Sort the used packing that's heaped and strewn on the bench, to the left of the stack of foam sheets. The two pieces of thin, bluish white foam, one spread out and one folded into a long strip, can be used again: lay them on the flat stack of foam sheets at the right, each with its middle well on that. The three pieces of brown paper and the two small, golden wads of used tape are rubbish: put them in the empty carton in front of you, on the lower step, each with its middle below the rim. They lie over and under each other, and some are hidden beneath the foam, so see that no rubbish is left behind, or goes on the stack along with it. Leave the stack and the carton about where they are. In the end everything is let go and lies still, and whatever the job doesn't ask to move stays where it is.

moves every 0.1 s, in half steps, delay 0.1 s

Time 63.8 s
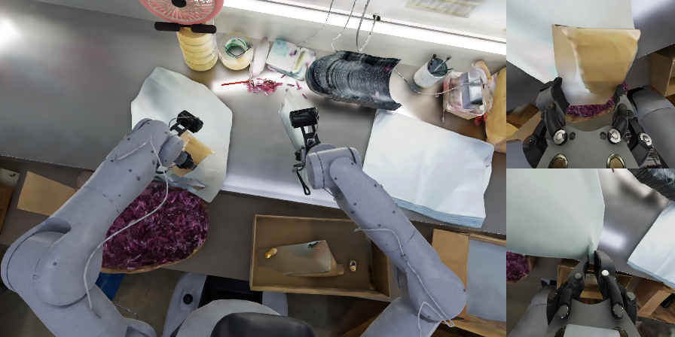C578 R552715310500593538597491521008e599662223 L458736303504599511586502449086e427632237

R543436499503506495493e502448475 L552498455502506499490
R529456501503504497493e498452478 L535496470
R544464501505504495493 L537496467499504498490
R557466497502504493493 L546498461501504498490e501490489
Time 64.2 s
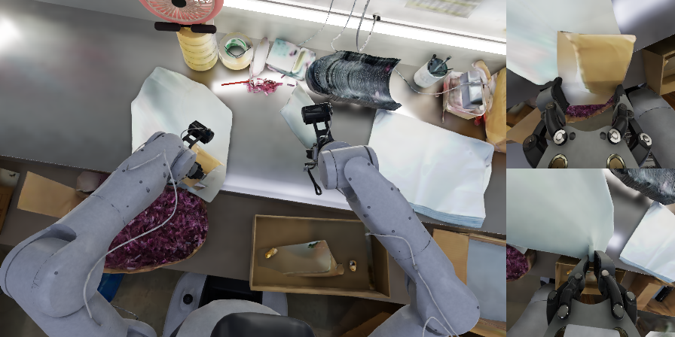C578 R558705309503592539598489519008e600655219 L466736295504599511585502447085e429629234

R565462495503506495493 L552498455502506499490
R569472496503506495493 L556498452500506500490
R575484495503504495493e522476465 L556498452500506500490
R575492493501504496493e519476464 L554498453502506499490
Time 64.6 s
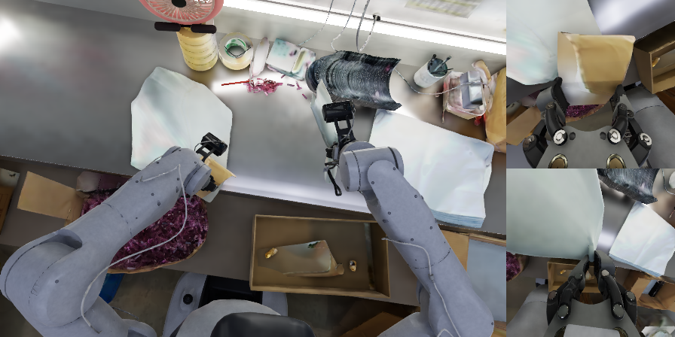C578 R570699309507591541598485516008e604653214 L476736286505599511584502445085e431627232

R579492494503506495493 L552498453502506499490
R578496496503506495493 L552498453502506499490
R575502495501504496493 L552498453502506499490e512496497
R575502493501504498493 L552498453500506500490e512496497
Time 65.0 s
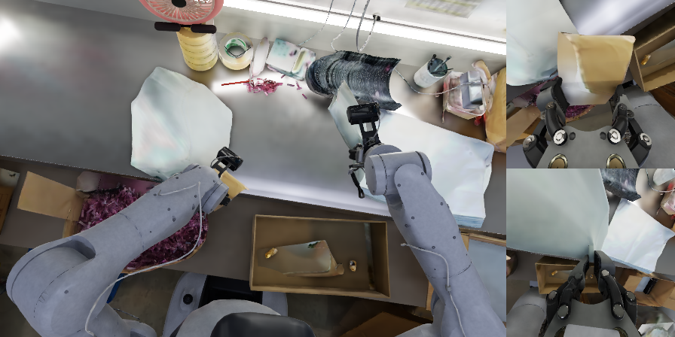C578 R585697308512590542597481513008e609651208 L486736277505599512582503443085e435625230

R577502494503506497493e521496470 L556498452499506498490
R575502495503506497493e517494471 L554500453502506499490
R577502492501504496493 L552500453502506499490
R579502494501504496493 L553500451500506500490
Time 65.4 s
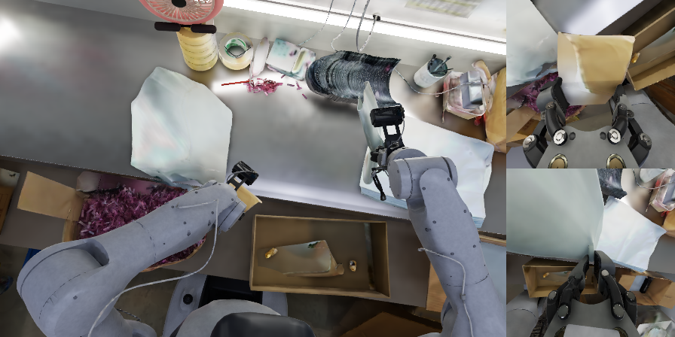C578 R600697307515589544597479510008e613651202 L496736268506599512580502440085e439624230

R577502494501506498493 L552498453500506500490
R575502495501506498493 L552498453502506499490
R577502494503504495493 L552500453502506499490
R577502494503504495493 L551500451502506499490
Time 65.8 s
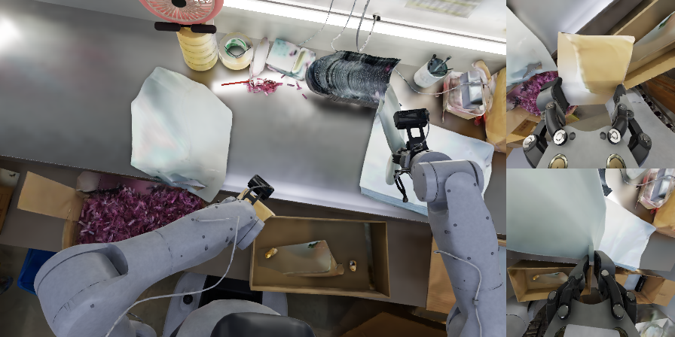C578 R615697306518587545597476508008e616653199 L507736258507599512578502438085e445623229

R575502493 L552500453502506499490
R577502492501506498493e508500483 L551500451500506500490e528506503
R577502494503506497493e507500486 L552500453500506500490e528508503
R577502492501506496493 L554500453499506498490
